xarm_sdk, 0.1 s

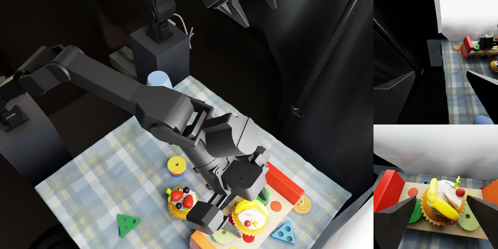R 603 -23 104, 71 11 -70, 15 -99 0, 85. L 354 252 269, 75 1 -66, 1 -100 -1, 86. Camera 673 -241 673, -42 39 -82, 67 74 0
right.set_servo_cartesian([602.8, -22.6, 103.8, 179.9, -45.5, 8.9])
right.set_gripper_position(841)
left.set_servo_cartesian([354.3, 252.1, 269.3, -179.5, -48.7, 0.0])
left.set_gripper_position(850)

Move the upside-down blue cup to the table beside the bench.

right.set_servo_cartesian([600.2, -22.9, 109.5, 179.8, -45.5, 9.0])
left.set_servo_cartesian([350.2, 247.8, 265.8, -179.5, -48.7, -0.9])
